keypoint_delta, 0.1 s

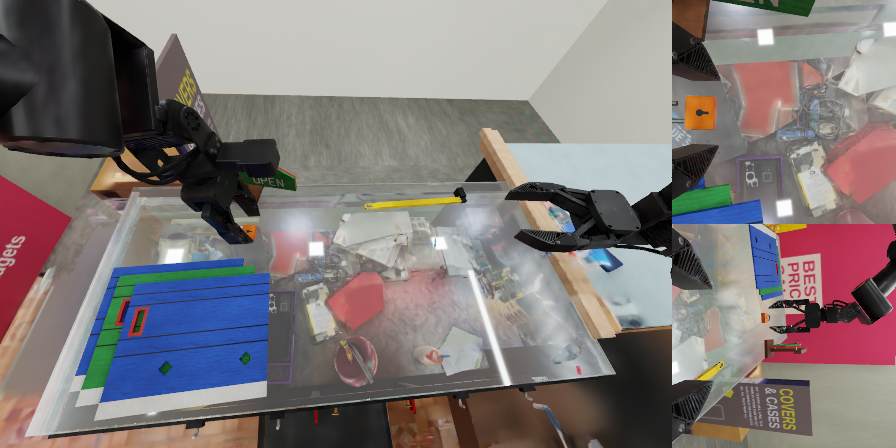R 341 340 234, -97 21 15, 16 1 99, 80. L -149 449 248, 21 98 -1, -5 0 -100, 59. Camera 656, 6 86 50, 100 -7 0

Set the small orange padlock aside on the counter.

R500500500499499496500500505 L501508500498500496499500505
